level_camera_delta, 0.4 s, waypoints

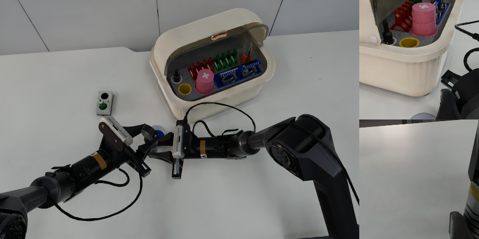R -72 815 304, -96 27 7, 7 0 100, 29. L -79 708 301, 70 32 64, 68 -1 -73, 42. Camera 896, 0 90 44, 100 0 0

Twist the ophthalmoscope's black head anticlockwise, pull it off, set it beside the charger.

R500500501500500500490 L501499498500470501488
